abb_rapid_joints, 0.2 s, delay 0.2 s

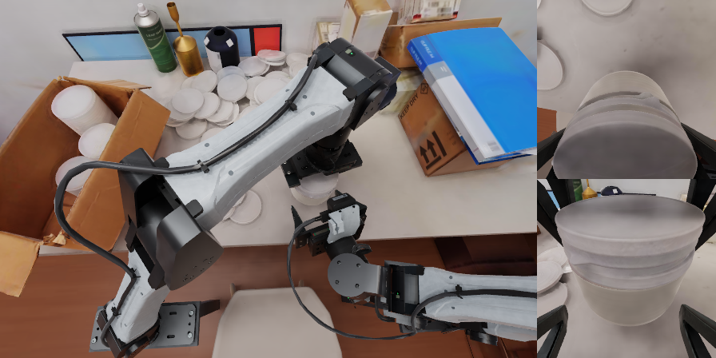R joints 75 89 20 40 55 24, 212 -46 90, 92 28 -28, 30 -96 1, 98. L joints -53 130 130 -91 2 -68, 257 -38 139, -3 -1 -100, 26 -97 1, 88. Camera 57 64 590, 40 -2 -92, -5 -100 1
T_ROB_R: MoveAbsJ [75.5,89.3,20.1,40.1,54.7,23.8], vmax, fine, tool0;
T_ROB_R: g_MoveTo 97.8;
T_ROB_L: MoveAbsJ [-52.7,129.9,130.4,-90.8,1.8,-67.9], vmax, fine, tool0;
T_ROB_L: g_MoveTo 87.5;

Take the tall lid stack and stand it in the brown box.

T_ROB_R: MoveAbsJ [84.1,84.2,18.1,30.5,64.4,33.0], vmax, fine, tool0;
T_ROB_R: g_MoveTo 98.2;
T_ROB_L: MoveAbsJ [-46.6,115.5,115.6,-89.0,0.2,-58.0], vmax, fine, tool0;
T_ROB_L: g_MoveTo 76.3;
